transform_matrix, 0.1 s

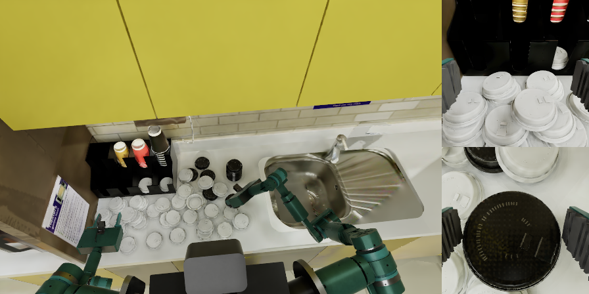R 432 -97 87, 24 44 -87, 61 -76 -21, 73. L 361 461 168, 94 -3 -35, -3 -100 0, 80. Camera -96 -13 1300, 57 -3 -82, -9 -100 -2
right matrix: 0.752 0.613 0.244 0.432 0.478 -0.761 0.438 -0.097 0.454 -0.213 -0.865 0.087; gripper: 0.073
left matrix: 0.350 -0.029 0.936 0.361 -0.014 -1.000 -0.025 0.461 0.937 -0.005 -0.350 0.168; gripper: 0.080

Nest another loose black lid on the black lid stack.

right matrix: 0.753 0.610 0.247 0.432 0.473 -0.762 0.442 -0.097 0.458 -0.216 -0.862 0.098; gripper: 0.070
left matrix: 0.350 -0.030 0.936 0.361 -0.015 -1.000 -0.027 0.461 0.937 -0.004 -0.350 0.168
